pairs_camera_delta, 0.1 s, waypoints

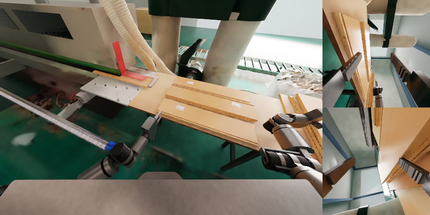R 947 73 606, 98 6 17, -17 59 79, 78. L -10 52 642, 48 -66 58, 0 -66 -75, 50. Base. Camera 629, 1 -67 -74

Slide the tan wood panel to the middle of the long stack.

R: position x=+3 y=+2 z=-1 grip=-1 | L: position x=+1 y=+0 z=+0 rotation rx=+0.1 ry=+0.0 rz=+0.1
